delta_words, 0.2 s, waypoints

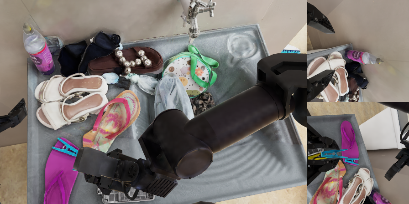R -167 677 75, -65 74 16, 24 0 97, 24. L -405 634 259, 7 57 82, 100 1 -9, 103. Camera 769, 0 93 36, 100 0 0

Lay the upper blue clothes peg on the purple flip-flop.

R left 23 down 6 away 5 ccw 1 close 16
